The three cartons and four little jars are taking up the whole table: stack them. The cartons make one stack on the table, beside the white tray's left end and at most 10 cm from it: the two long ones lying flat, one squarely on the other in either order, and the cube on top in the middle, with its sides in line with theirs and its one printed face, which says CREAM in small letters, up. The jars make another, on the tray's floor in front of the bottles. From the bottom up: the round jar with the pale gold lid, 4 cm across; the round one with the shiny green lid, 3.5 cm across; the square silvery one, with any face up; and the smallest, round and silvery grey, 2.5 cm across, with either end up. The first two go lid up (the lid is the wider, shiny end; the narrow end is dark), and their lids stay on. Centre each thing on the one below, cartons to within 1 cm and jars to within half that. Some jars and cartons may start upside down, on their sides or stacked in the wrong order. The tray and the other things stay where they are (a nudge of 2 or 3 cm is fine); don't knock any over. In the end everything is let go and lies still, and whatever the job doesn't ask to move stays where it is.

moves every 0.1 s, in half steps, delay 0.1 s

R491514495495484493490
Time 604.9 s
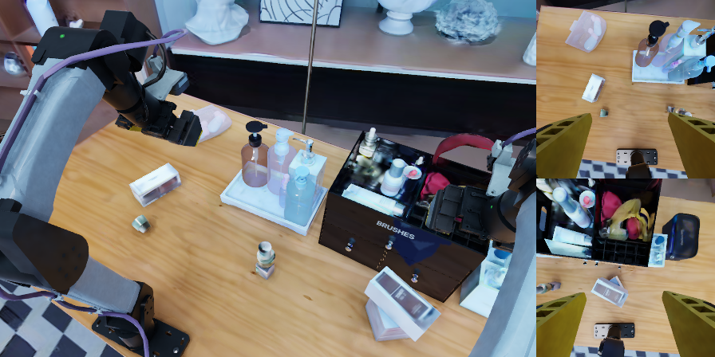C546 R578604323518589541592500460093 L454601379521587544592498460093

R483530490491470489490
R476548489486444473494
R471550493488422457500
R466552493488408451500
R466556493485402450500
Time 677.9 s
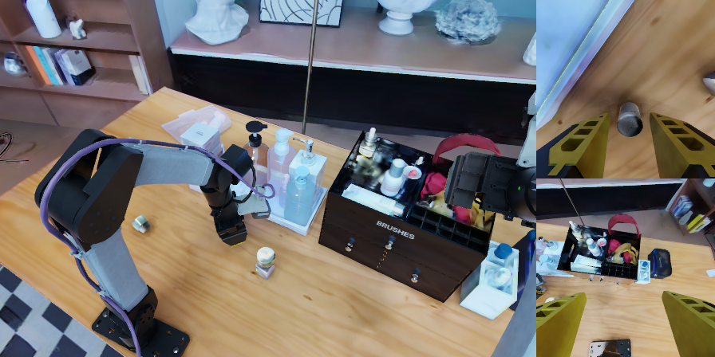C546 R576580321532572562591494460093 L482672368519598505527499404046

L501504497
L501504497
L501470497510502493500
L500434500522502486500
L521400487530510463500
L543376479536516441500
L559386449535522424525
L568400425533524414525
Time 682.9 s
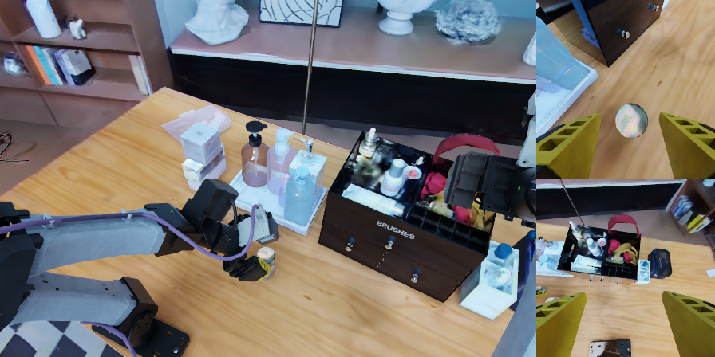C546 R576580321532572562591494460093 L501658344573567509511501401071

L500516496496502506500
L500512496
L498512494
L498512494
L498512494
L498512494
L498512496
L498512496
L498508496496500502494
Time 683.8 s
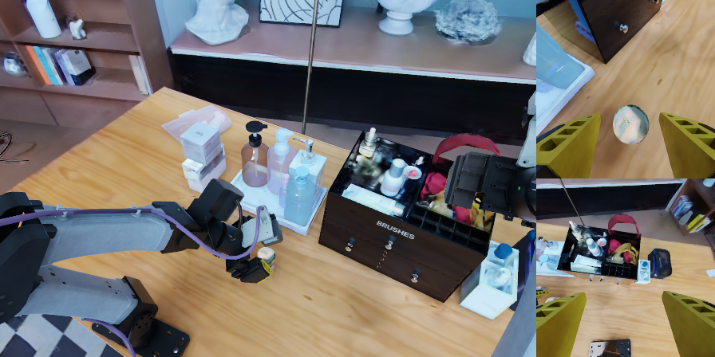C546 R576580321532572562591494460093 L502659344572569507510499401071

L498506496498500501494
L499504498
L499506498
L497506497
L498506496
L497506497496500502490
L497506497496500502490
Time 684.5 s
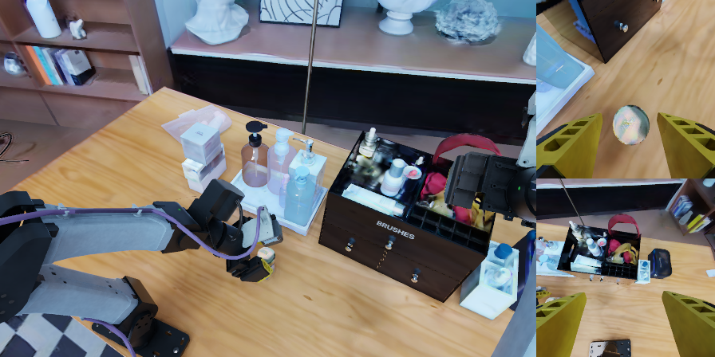C546 R576580321532572562591494460093 L502660344572569507510499401063

L497506497496500502495
L497506497
L497506497
L497506497
L498504496498500501460
L498504496498500501460
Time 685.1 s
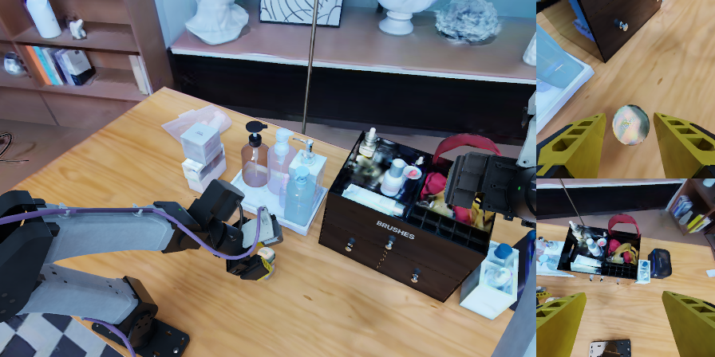C546 R576580321532572562591494460093 L502660344571570507510499401048

L498502496498500501462
L498502496498500501462
L497502497498500501462
L497474499506500493490
L497444499514498483490
L489434524512480486490
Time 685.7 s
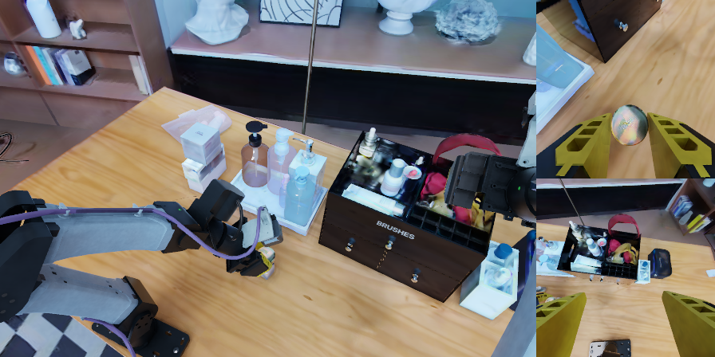C546 R576580321532572562591494460093 L502659344572569508510500401040

L480440550505460496490
L481456604500440496490
L485456650503424488490
L481470671504414483490
L480474674507410480490
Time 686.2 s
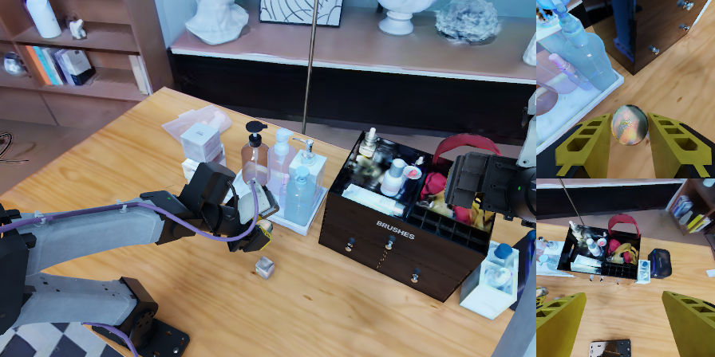C546 R576580321532572562591494460093 L501649358571564529536503407040

L481466675510410478490
L481458680512410477490
L481456669515418479490
L479464655516424480490
L472494612512442488490
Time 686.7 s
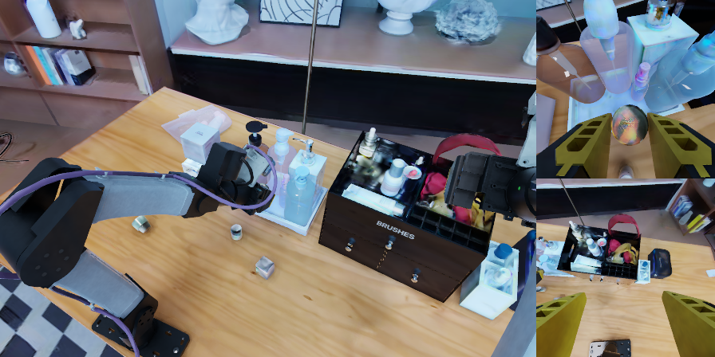C546 R576580321532572562591494460093 L499650388552561560576499435040

L466522578506456493490
L462534549502468499490
L465536535499476503490
L475528517497486503490
L482522503495494504490
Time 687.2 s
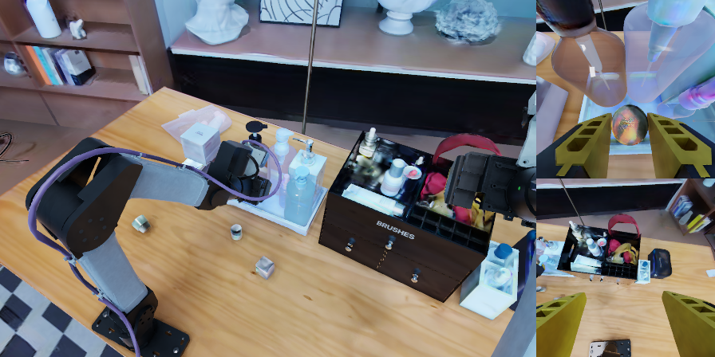C546 R576580321532572562591494460093 L495658398538564567588498452040

L487510501
L487508501
L487508501
L487508501
L487508501
L487508501
L487508501
L489508500
L491508499
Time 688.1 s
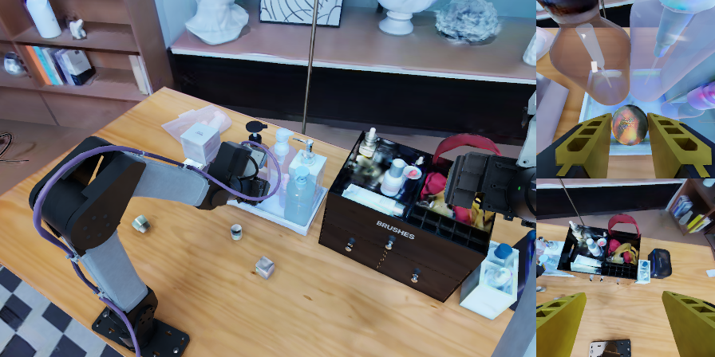C546 R576580321532572562591494460093 L494658399538564567588498453040

L493508499
L495508498
L495508498
L495508498
L495508498
L495508498
L495506498
L495504498
L497502499
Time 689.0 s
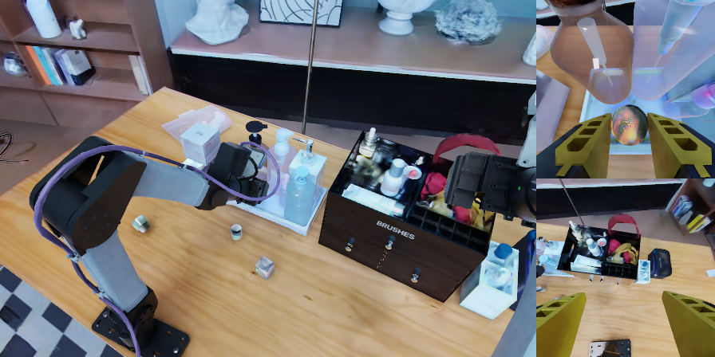C546 R576580321532572562591494460093 L493659399537564567588498453040

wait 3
L500510500498500501490
L499520498495500504490
L499528498493500505490
L499528498493500505490
L499522498495500504490
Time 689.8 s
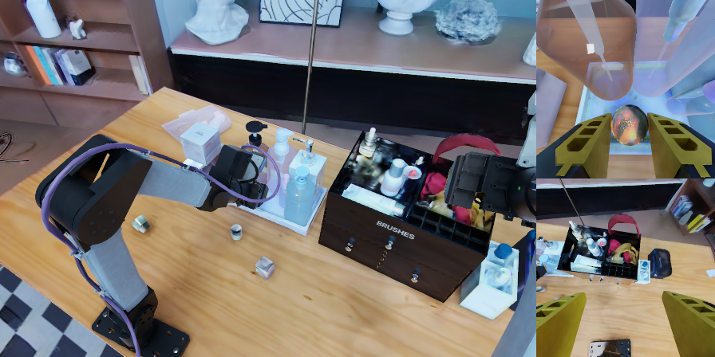C546 R576580321532572562591494460093 L493664398535568565589499454040

L499516498
L500510500498500501490
L502506499
L503502501500500500521
L503502501500500500521
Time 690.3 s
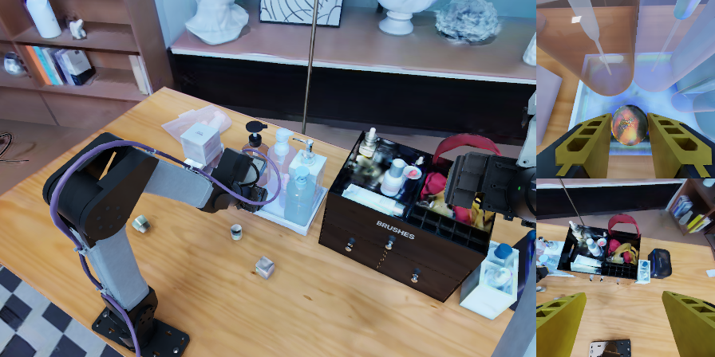C546 R576580321532572562591494460093 L492666398534569564589500454040

L503502501500500500518
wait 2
L503498501
L497468488507502495500
L489438474515502489500
L456430452500488496500
L429424441485474500500
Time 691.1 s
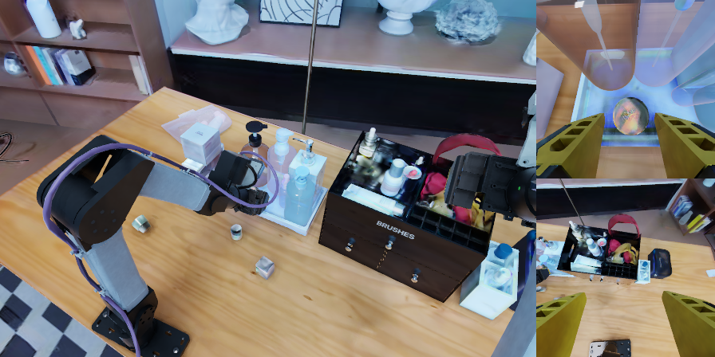C546 R576580321532572562591494460093 L490665395533569564589499454059

L399446430463460500509
L371478416442452503509
L361492418431444497505
L366492416426444490500
L375490421425442482500
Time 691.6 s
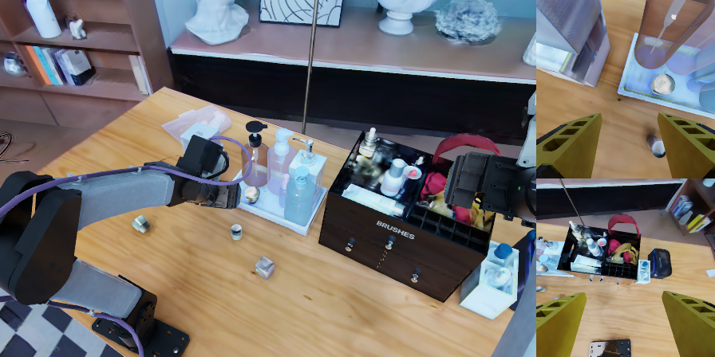C546 R576580321532572562591494460093 L465655386514583554599490489067

L381486425424440476500
L388480435427438470500
L396480440428438468500
L400486445428438463500
L405484445431438460500
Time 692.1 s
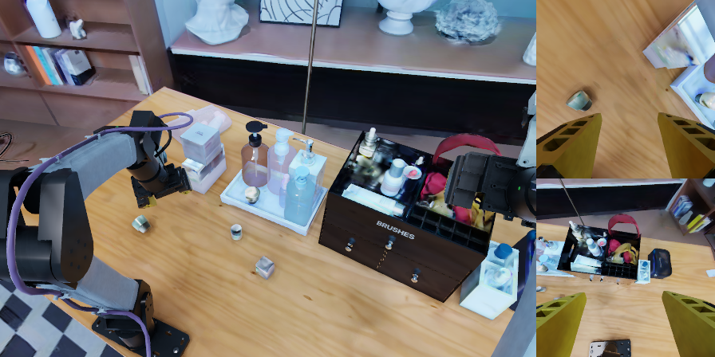C546 R576580321532572562591494460093 L438653383507596528591483537067

L418488450436440458500
L432492453442442455500
L472512453449454457500
L501526456453466461500
L528532458457482466500
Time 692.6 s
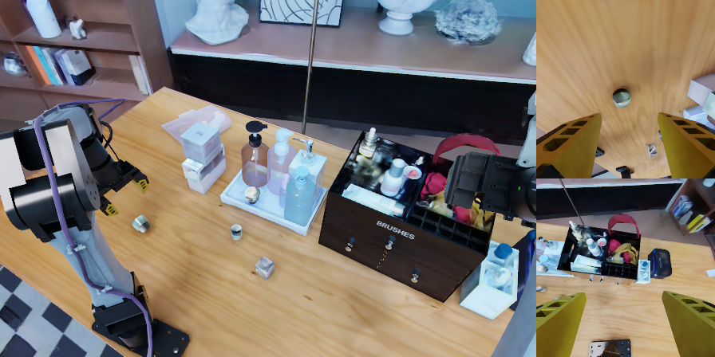C546 R576580321532572562591494460093 L415656380519598502564486576067

L536530467463490470500
L525514483479498481500
L512500493492502491500
L511486495498502494500
L511482495498502494500
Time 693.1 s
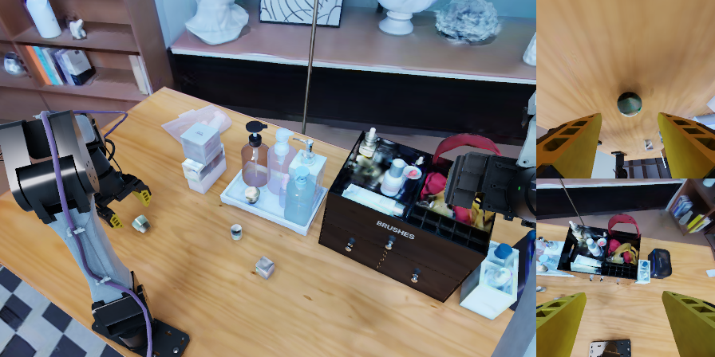C546 R576580321532572562591494460093 L416665377527596489559492580067

L511482495498502494500
L512482493497502493500
L512482493497502493500
L512482493497502493500
L512482493497502493500
L512482493497502493500
L512484493495502493500
L514486487495502493500
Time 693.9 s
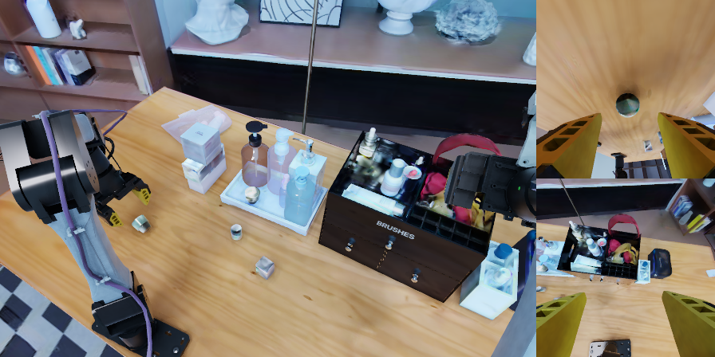C546 R576580321532572562591494460093 L416664379527596490559492580067

L513490486495502493500
L513494486495502493500
L514494487495502493500
L514494487495502493500
L514494487495502493500
L514494487495502493500
L512494488495502493500
L511494489496502495500
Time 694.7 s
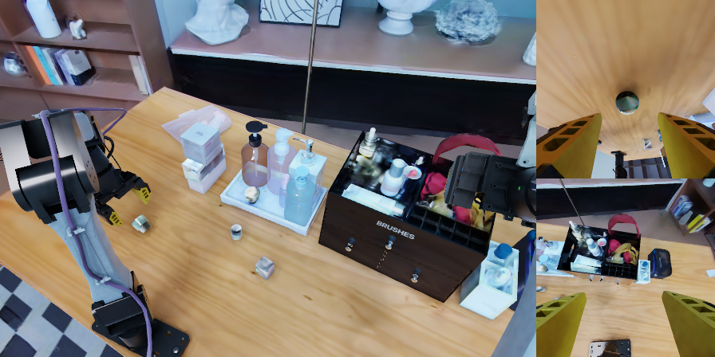C546 R576580321532572562591494460093 L417663378528595489559492580067

L508496492
L505496496
L505496496
L505496496
L503496497
L503496497
L503496497
L504504498497500499500
L503510501495500498500
L504526500490502496500
L507540497484502494500
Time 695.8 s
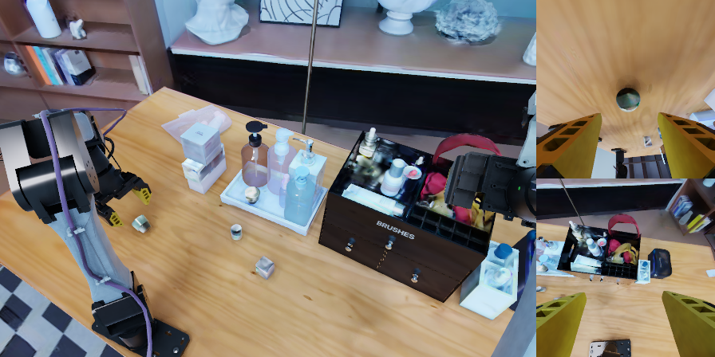C546 R576580321532572562591494460093 L417663377529595488559492580067

L509550492479502492500
L511550491479504492500
L511536495485504495500
L510522498490504498500
L506510499
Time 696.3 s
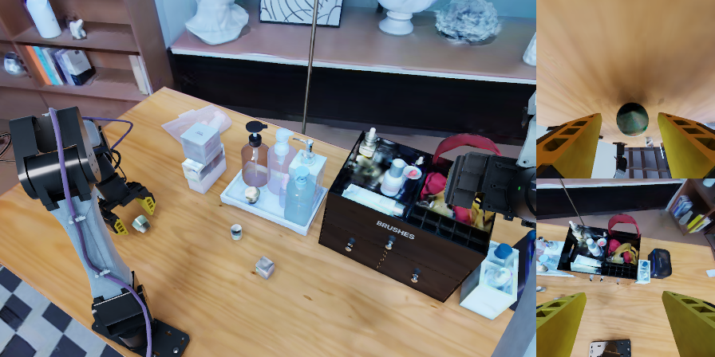C546 R576580321532572562591494460093 L418672376533592477560499580067

L504506500
L504508498
L504508498
L506508498
L504508498
L504508498
L506508498
L504508498497502499494
L506508498497502499494
L506508498
L506508498
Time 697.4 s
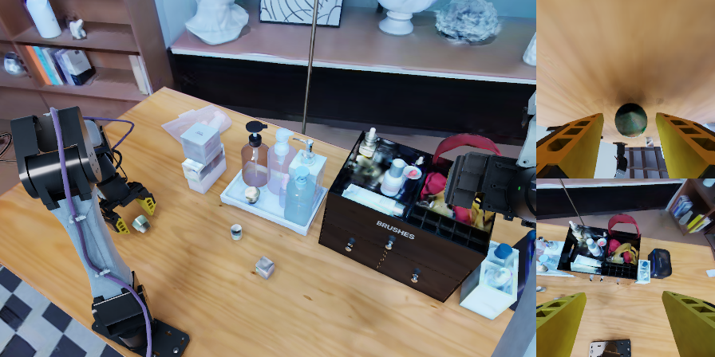C546 R576580321532572562591494460093 L418672376533592477560499580062

L506508498
L506508498
L504508498497502499490
L504506498497500499490
L502504499497500499495
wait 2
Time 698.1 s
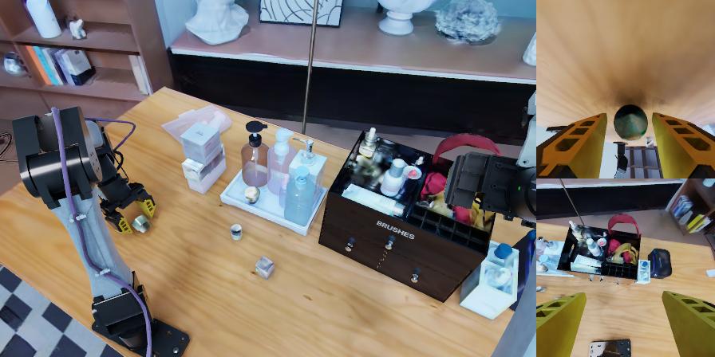C546 R576580321532572562591494460093 L419672376533591476560499580053

hold
L500500500500500500460
L500500500500500500460
L500500500500500500467
L500500500500500500466
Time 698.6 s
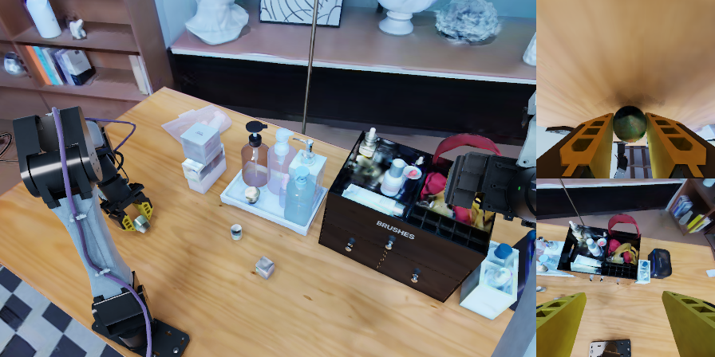C546 R576580321532572562591494460093 L419673376534591475560499580035

L500500500500500500466
L503468501511506506490
L504438500523512512490
L525414509543534530490
L543402514560554544490
L570414516566566548490
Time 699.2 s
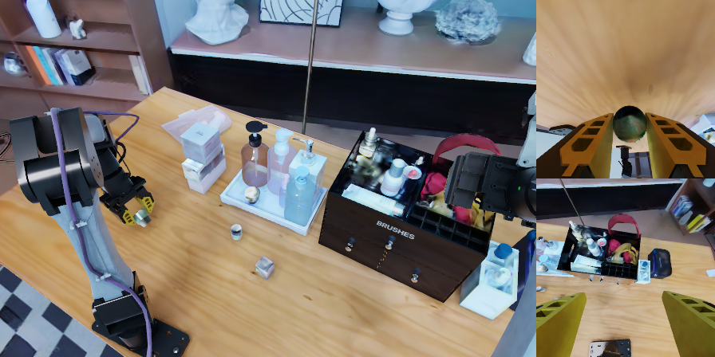C546 R576580321532572562591494460093 L424662377523596486571493570035

L579432523569566545490
L582448535572560541490
L585452546577556537490
L589450562585552531490
L594446573589548525490
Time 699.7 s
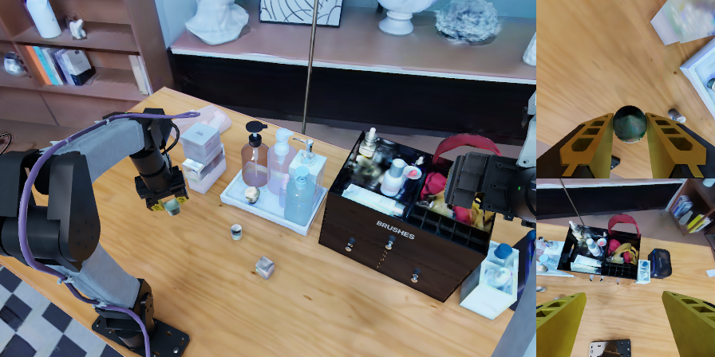C546 R576580321532572562591494460093 L446652377506599515595490529035

L600440586595544518490
L608432595598542511490
L614430599600536501490
L617426602599534493490
L603446593582524489490
